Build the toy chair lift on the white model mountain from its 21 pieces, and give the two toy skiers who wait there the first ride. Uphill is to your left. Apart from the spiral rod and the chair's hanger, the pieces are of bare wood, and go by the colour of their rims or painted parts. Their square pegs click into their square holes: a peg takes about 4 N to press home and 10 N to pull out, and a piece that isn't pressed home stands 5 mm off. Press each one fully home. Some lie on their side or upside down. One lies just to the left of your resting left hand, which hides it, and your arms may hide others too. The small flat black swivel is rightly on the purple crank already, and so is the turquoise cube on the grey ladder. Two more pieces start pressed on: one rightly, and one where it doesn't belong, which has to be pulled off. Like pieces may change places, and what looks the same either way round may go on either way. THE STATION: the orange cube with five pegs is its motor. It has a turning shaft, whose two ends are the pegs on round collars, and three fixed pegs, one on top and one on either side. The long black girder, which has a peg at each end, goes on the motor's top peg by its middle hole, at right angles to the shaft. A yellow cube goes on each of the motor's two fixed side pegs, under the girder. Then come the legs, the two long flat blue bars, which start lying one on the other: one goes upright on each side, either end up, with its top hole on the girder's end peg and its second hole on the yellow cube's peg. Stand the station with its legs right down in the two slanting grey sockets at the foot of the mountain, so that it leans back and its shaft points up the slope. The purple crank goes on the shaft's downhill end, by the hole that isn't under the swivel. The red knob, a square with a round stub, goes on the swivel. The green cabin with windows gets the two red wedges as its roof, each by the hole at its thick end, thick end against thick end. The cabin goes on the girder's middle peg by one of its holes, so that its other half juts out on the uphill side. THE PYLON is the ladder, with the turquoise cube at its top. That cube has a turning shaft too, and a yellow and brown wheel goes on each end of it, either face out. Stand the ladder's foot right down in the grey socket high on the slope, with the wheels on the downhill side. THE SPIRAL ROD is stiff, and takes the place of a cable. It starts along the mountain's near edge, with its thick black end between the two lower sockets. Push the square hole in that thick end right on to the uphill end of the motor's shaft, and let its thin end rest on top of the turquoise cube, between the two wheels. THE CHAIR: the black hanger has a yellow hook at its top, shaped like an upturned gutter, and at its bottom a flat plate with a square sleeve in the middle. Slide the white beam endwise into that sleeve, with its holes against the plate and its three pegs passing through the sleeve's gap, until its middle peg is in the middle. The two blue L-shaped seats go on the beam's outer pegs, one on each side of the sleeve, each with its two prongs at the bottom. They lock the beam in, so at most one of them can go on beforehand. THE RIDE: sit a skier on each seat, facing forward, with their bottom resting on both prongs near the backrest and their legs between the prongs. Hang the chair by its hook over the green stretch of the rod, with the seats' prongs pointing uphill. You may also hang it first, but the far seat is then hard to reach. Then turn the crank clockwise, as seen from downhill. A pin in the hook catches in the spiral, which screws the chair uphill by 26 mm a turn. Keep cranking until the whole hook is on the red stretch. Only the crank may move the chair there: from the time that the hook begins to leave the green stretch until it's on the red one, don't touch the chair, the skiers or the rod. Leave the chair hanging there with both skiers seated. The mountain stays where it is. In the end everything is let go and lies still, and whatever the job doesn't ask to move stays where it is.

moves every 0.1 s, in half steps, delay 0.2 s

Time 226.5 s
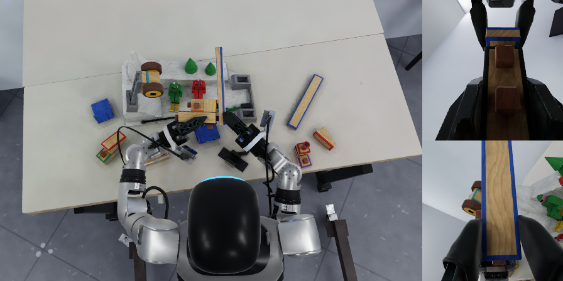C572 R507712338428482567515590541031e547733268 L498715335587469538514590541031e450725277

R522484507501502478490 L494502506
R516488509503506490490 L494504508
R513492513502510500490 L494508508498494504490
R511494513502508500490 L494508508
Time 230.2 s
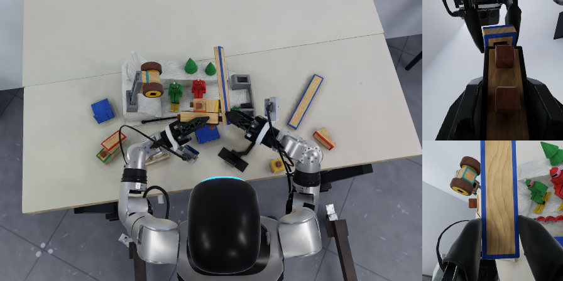C572 R509710337417506555534585542031e558728280 L499713334588468536515589542031e451726277

R515492511502506504490 L488506507
R515492511502506504490 L488506505
R515492511502506504490 L488506505
R515492511502506504490 L488506505
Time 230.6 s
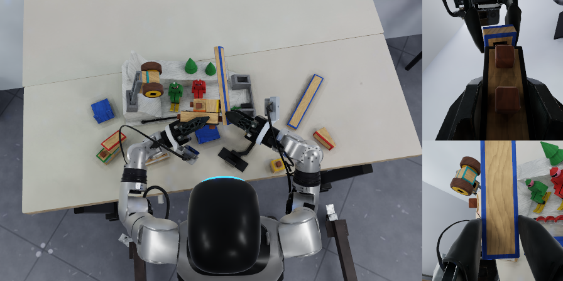C572 R509710337417506555533585541031e558728280 L499713334588468536515589543031e451726277

R515492511500506504490 L488506505
R507500510500502502490 L488506505
R500506508498496500490 L488506505
R495506510500500508490 L488506505
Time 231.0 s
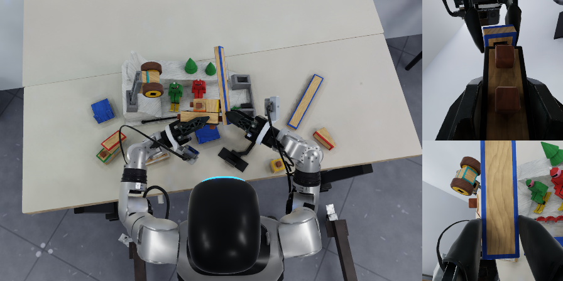C572 R509710337417506555533585542031e558728280 L499713334588468536515589543031e451726277

R492506508501504514490 L490506503
R494506504503510522490 L492504502
R496502502505510524490 L496502500
R496500500505510524490 L496500498
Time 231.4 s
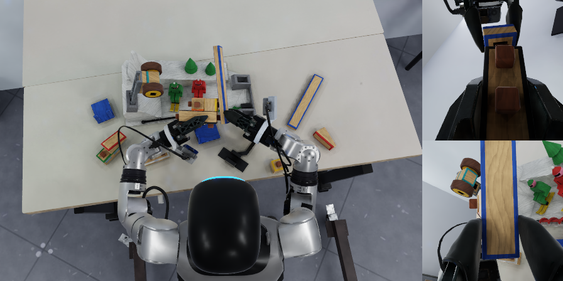C572 R508711338417502555529587541031e556729279 L498714335587469539513590542031e450726277

R496508506503512520490 L513486481503514490490
R488510505499504514490 L513488485502512492490
R480508505500496506490 L511492491502508496490
R474510503502490500490 L506496496
